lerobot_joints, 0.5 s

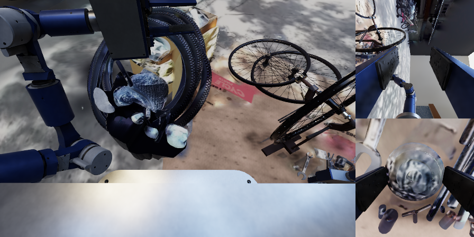R joints -103 44 109 -48 58 60 -40, 313 -724 22, 9 -2 -100, -14 -99 0, 81. L joints -124 -116 103 -119 -55 89 -65, 477 -19 742, 12 -99 0, 0 0 100, 45. Torso joints 16. Base. Camera 120 2 918, 54 0 -84, 0 -100 0
{"right_j1.pos": -102.5, "right_j2.pos": 44.1, "right_j3.pos": 108.8, "right_j4.pos": -47.9, "right_j5.pos": 58.5, "right_j6.pos": 59.6, "right_j7.pos": -39.9, "right_grip.pos": 94, "left_j1.pos": -124.0, "left_j2.pos": -115.9, "left_j3.pos": 103.4, "left_j4.pos": -118.5, "left_j5.pos": -54.8, "left_j6.pos": 88.6, "left_j7.pos": -65.3, "left_grip.pos": 52, "t1.pos": 16.1, "forward.pos": 0.0, "left.pos": 0.0, "turn_left.pos": 0.0}

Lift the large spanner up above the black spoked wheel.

{"right_j1.pos": -102.8, "right_j2.pos": 43.9, "right_j3.pos": 108.9, "right_j4.pos": -48.4, "right_j5.pos": 58.4, "right_j6.pos": 59.4, "right_j7.pos": -39.6, "right_grip.pos": 37, "left_j1.pos": -124.0, "left_j2.pos": -115.9, "left_j3.pos": 103.4, "left_j4.pos": -118.5, "left_j5.pos": -54.8, "left_j6.pos": 88.6, "left_j7.pos": -65.3, "left_grip.pos": 52, "t1.pos": 16.1, "forward.pos": -0.1, "left.pos": 0.0, "turn_left.pos": 0.0}
